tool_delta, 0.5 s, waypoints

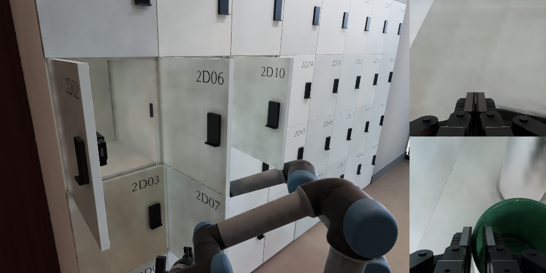R -157 783 1210, -56 74 37, 55 0 83, 9. L -47 685 772, 12 43 90, 6 -90 42, 1. Camera 888, 0 30 95, 100 0 0

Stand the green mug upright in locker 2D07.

R492498511500500500491 L500500500500500500499
